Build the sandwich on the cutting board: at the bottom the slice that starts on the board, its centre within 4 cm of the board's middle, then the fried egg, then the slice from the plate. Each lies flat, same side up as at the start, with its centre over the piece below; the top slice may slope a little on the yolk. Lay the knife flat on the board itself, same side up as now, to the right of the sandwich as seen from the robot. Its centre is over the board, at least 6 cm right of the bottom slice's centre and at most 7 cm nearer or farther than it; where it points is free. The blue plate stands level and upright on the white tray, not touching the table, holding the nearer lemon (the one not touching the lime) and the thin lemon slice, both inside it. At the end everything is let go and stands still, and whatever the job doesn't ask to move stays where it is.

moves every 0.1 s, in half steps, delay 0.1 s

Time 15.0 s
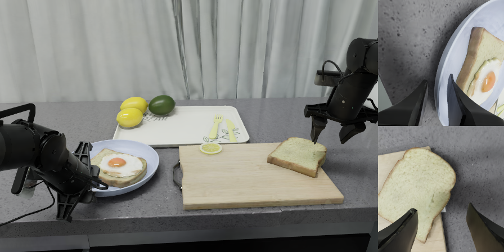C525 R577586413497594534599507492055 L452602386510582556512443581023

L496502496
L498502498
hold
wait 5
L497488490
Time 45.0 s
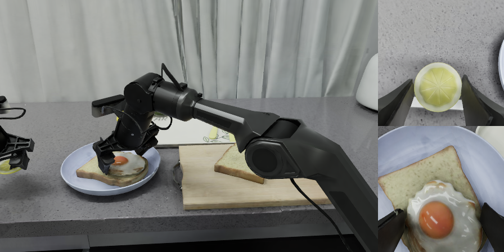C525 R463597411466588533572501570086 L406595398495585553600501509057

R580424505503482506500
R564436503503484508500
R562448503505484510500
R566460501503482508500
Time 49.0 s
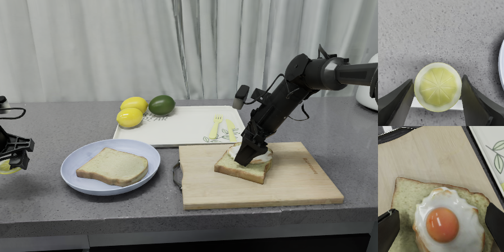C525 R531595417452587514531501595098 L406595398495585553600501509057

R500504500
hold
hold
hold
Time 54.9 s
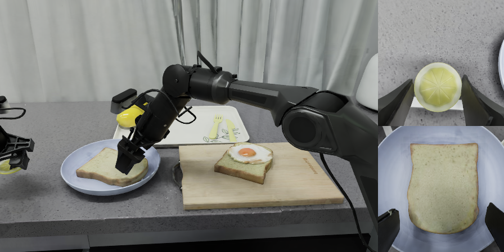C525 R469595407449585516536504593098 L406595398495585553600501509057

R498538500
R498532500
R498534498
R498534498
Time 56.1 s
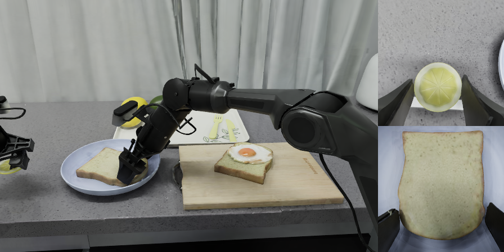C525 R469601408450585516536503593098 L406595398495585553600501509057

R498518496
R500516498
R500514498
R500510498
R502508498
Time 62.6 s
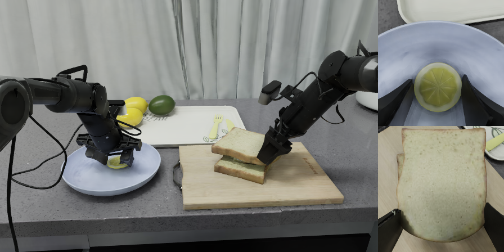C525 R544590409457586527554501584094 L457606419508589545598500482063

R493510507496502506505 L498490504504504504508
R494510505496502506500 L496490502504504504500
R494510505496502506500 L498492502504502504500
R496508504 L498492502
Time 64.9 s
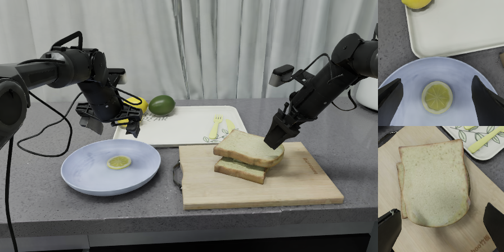C525 R548582411456585529562505578093 L458587426508585552598502481085

R472502576505546506492 L487488579510496499505
R471500580505546506492 L489490581512496497500
R471494582508546505492 L489498583514496497500
R471490582508546505492 L489500589518496497500
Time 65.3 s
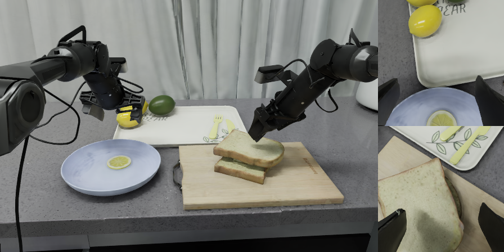C525 R543585421461584538579509561081 L457585438507581558599503484091

R473486582510546505492 L488502591520496496500
R475484582512546505492 L488502591520496496500
R475484584514546505492 L488504591522496496500
R475484584516544505492 L490506592522496496500
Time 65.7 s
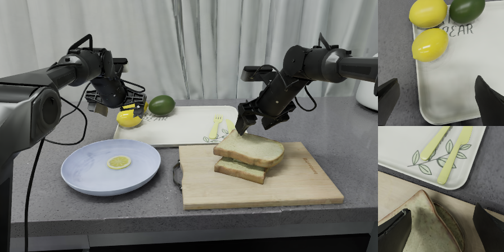C525 R537588432470585544592512539069 L457588452507576564599503486091

R475486582518542505492 L493498564518498495500
R480484575518536503492 L493486536512498497500
R483478565520530502492 L493474515510498497500
R490466547520518500492 L493468509510498497500
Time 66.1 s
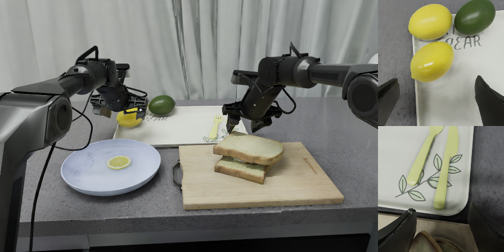C525 R533595442480585549598514516057 L456593461507574567599503487091

R493458542522514500492 L493470507510500497500
R493454540522510500492 L493470507510500497500
R493454540522510500492 L494472505508500497500
R495452536522508500492 L496478502
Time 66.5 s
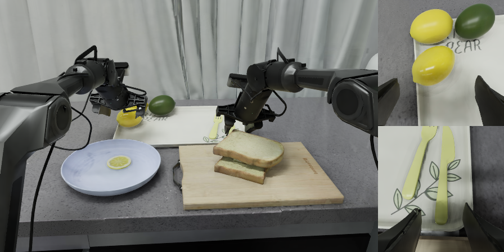C525 R531598447485585551599515505043 L456591462507572569599502487091

R495452534522508498492 L500482500
R495448532522506498494 L502488500
R495446532522506498500 L502496500
R495446532522506498500
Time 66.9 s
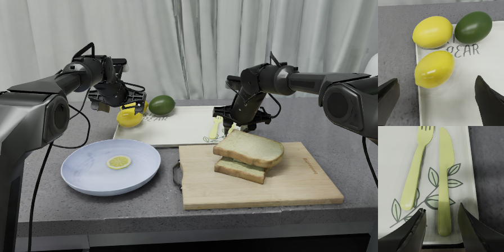C525 R530600450487585552599515500035 L456589462508570570599502487091

R498444526520504498500
R502442520520500496500
R505440514520498496500
R505438514520498496500
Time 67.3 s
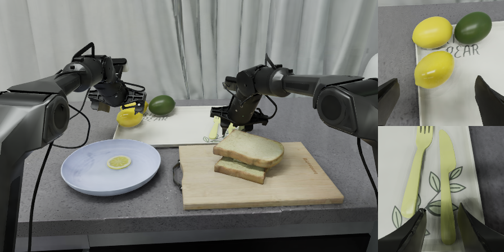C525 R529601451489585552599516496035 L456589462508570571599501487091

R505438514520498496500
R505438514520496496500
R503442512518496497500
R501452510516498499500
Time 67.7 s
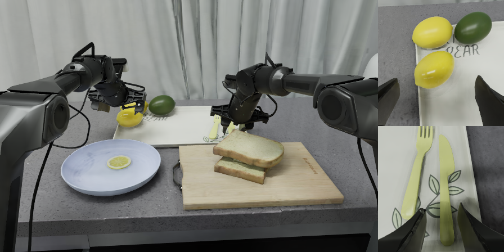C525 R529599452490583554599514497035 L456589462508570571599501487091

R500468506510498499500
R500484504
hold
hold
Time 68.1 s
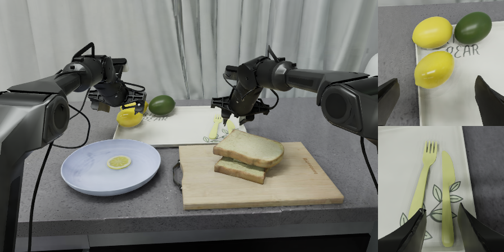C525 R529594453489580559599514499035 L456589462508570571599501487091

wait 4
R500516504 L497508512502514500500
R499530508 L494516522506526500500
R499538510 L491522531510536501500
R499548510 L489532535510540501500
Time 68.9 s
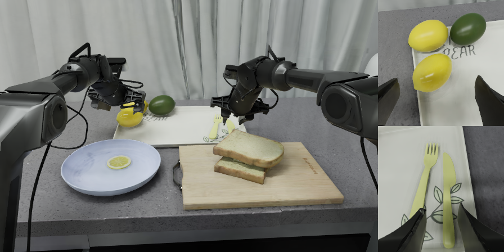C525 R529594454489579560599514500035 L455589464516568571597502476091

R501554508 L497536536506528500500
R503550506 L507536535502516500500
R504538504 L510528519496506498500
R506534504 L515528513494502496500
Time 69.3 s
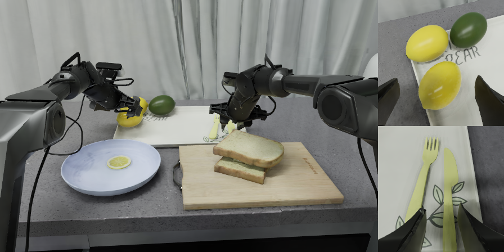C525 R528599455489579560599514501035 L453594470523565572594505465091

R506530504 L517526511494502496500
R506532502 L517526513494502496500
R506530502 L517522507494502496500
R506530500 L516522505494502498500
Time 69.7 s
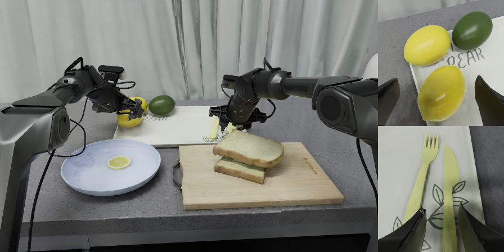C525 R528600455488579560599514501035 L454596473524565573594505465091

R506530502 L516520505494502498500
R506530500 L518520505494502498500
R506528500 L516516501494502498500
R506528500 L514514499494502498500
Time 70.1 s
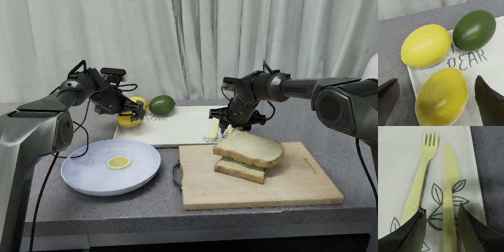C525 R528602455489579560599514501035 L455598475524565573594505465091

R506530500 L512512499494502498500
R506528500 L512510497494502498500
R506526500 L512510495494502498500
R506522500496502502495 L512508495494502498495
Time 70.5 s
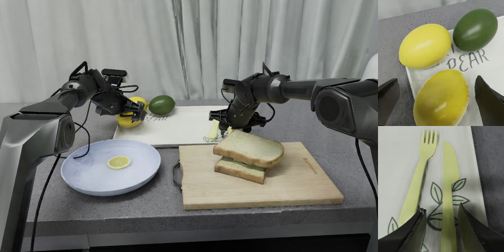C525 R528603455489579560599514501035 L455599476524565572594504465091

R506520500496502502495 L510506495494502498495
R506516500498502502490 L511506493494502498490
R504512498498500502490 L511508493494502498490
R500512498496500500490 L508506495496502498490
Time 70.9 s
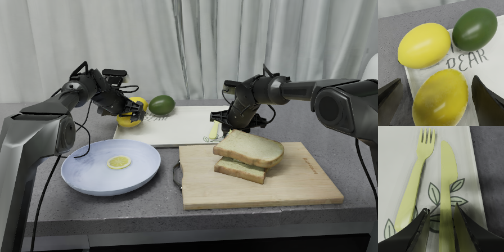C525 R529604456488579561599514500024 L456599475524565572594504465081

R502512496496500500490 L506504497498502500490
R504512494496500498491 L504502498498500500490
R506512495496500498493 L502500498500500500490
R506512495496500496494 L500500500500500500490
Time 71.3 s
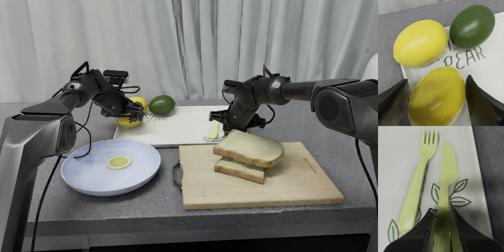C525 R528604456487578561599516500013 L457600475525566571593503464066

R506512497496500496495 L500500500500500500490
R506510497496500498495 L498500500500500500490
R506510497496500498505 L498500500500500500495
R506510497 L498500500500500500495
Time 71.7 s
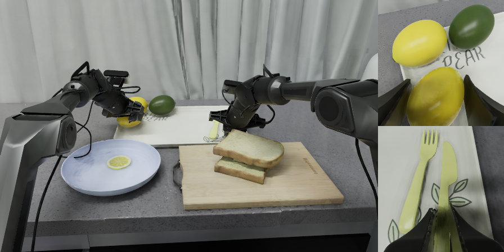C525 R528604456487578561599516501013 L457600475525566570593503464061

R504510496 L498500500500500500495
R504510496 L498500500500500500505
R506510497
R506510497
R504508496
R506508497
R506510497
R504508496
R506492500 L502478498
R506476504 L502454498
R510452505 L499438484500494498500
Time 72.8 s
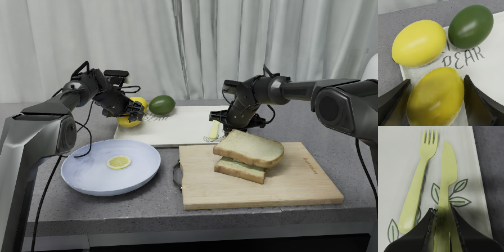C525 R528604456488579560599515501013 L457599475525567570593503464062

R508428505 L496432470500488500500
R525420494 L494446445500478500500
R541416487510498505500 L498452428502472500500
R537420491513498507500 L501464444506476498500
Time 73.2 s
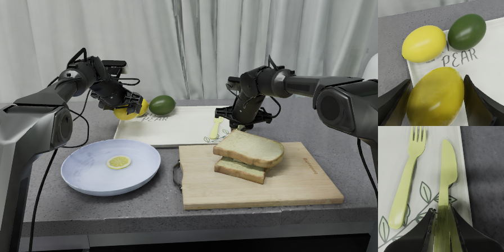C525 R533601454491584554599511499013 L456591468520569570596501471062

R547428486513498507500 L498470448508474499500
R554436482513496507500 L495478443508472501500
R552442482513496507500 L495484443506470500500
R552440478515496507500 L495486439506470502500
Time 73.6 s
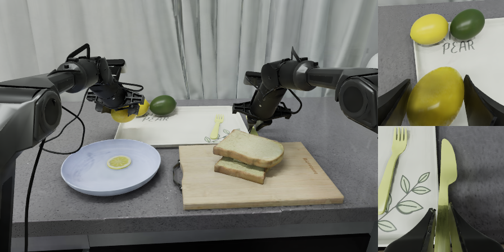C525 R544597450491584553599511500013 L456588456510569572599500485062

R550442472517496507500 L495492435506468502500
R544446472517496507500 L495496439506470502500
R535450463517496507500 L495498441506472502500
R528456452515496507500 L495500441506472504500
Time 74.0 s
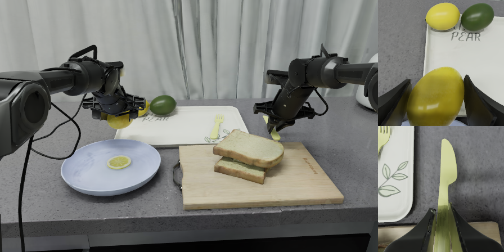C525 R556594442489584553599511502013 L456586444497569572600499504062

R525460446515496507500 L495504439503472506500
R517466441515496509500 L491510435501470508500
R509470439515496509500 L485514433499470508500
R503474438513496507500 L483516432497468510500
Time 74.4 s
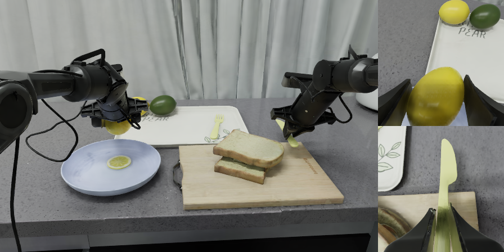C525 R562592430487583554599512505013 L457585433488567573598497520062

R499484440511498507500 L482522428497468512500
R497492440511500507500 L480530426495468514500
R496496453511502507500 L477530438497472516500
R493502461511502507500 L474536448497474518500
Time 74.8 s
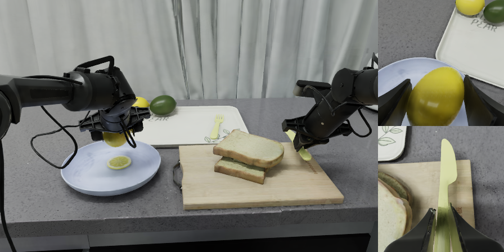C525 R564593414486583555599512508013 L458587418478569569593493537062

R489504469509502507500 L474540456496478520500
R486506475509502507500 L471540461496480520500
R487502487509502507500 L470532471498484522500
R486506501509502509500 L471532484498488522500
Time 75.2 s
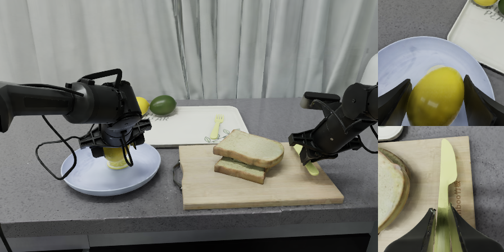C525 R565595405486582556599512508013 L459591411473570566589491545062

R487508511507502509500 L470532494498492524500
R487508515507502507500 L470534500498494524500
R487506517507502507500 L472532502498496526500
R486504519507502507500 L476532504498498526500
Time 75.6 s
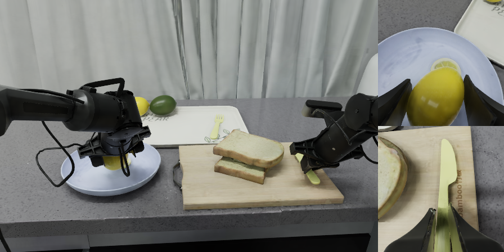C525 R565598404485582556599512508013 L458594409472570565588491548062

R486500521507502507500 L476526504498498526500
R486500521507502507500 L477530506498500526500
R486502523507502507500 L477532508498500524500
R486502523505502506500 L477530508496500524500
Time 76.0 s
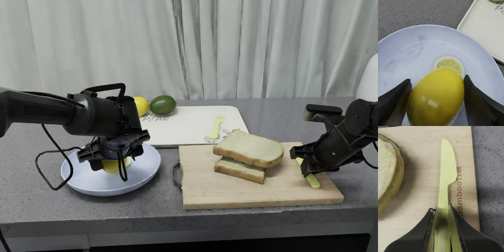C525 R565600403485581556599513508013 L458595408471570566587491548062

R486500523505502506500 L477528510496500526500
R486500521506502504522 L475526510496498526524
R488500521504502504522 L473526508496498526524
R488500519503502506513 L473524508496498526514
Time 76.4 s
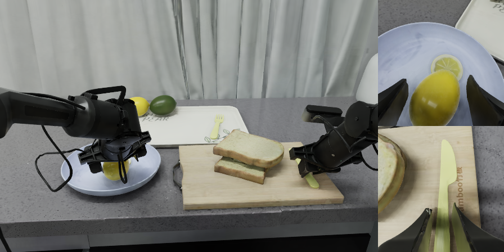C525 R564600403485580557599513508033 L458596408472570566588490547084

R488498521503504506500 L473524508496498526500
R488498521504502504500 L473522508496498528500
R492498519504504504500 L475516506496498524500
R493498513 L480508502499498518500
